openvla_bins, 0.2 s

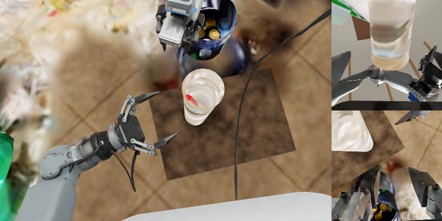R 19 -130 893, -9 48 87, -96 -26 4, 40. L 8 3 924, 87 -43 -25, -38 -90 21, 101. Camera 1202, 0 -23 -97

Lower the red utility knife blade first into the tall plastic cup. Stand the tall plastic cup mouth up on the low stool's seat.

done
